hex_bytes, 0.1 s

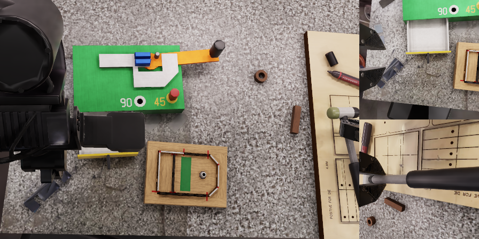R 477 780 193, -12 90 41, -99 -9 -10, 14. L -72 739 113, 1 100 0, 4 0 -100, 30. Camera 866, 17 96 24, 98 -18 0

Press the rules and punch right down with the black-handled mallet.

7F57CB82A80C7C8789FFA800800800800800800B44
